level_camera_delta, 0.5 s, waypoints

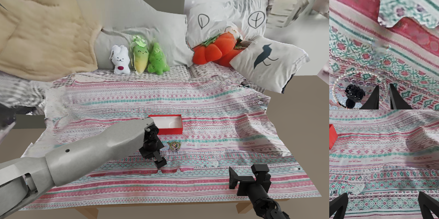R 306 612 287, -1 35 94, 100 1 0, 89. L -58 695 390, 0 100 0, -86 0 -52, 13. Base. Camera 720, 0 70 71, 100 -1 0

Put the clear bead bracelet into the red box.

R500500500500500500499 L500501501500500500487 B500500500
